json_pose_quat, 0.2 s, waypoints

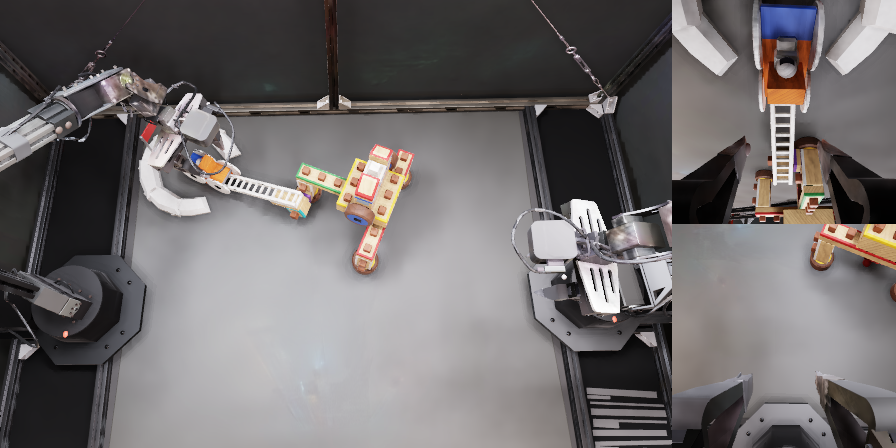R -3 -292 235, -2 42 -91, 100 0 -2, 50. L 257 228 106, -19 -46 -87, 91 -41 1, 55. Camera -146 0 925, 31 0 -95, -3 -100 -1
{"right": {"position": [-0.003, -0.292, 0.235], "rotation": [0.159, -0.691, -0.689, -0.147], "gripper": 0.050}, "left": {"position": [0.257, 0.228, 0.106], "rotation": [0.144, 0.812, 0.525, -0.212], "gripper": 0.055}}

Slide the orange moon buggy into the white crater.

{"right": {"position": [-0.003, -0.291, 0.229], "rotation": [0.147, -0.696, -0.690, -0.136], "gripper": 0.051}, "left": {"position": [0.256, 0.225, 0.117], "rotation": [0.147, 0.811, 0.524, -0.215], "gripper": 0.056}}
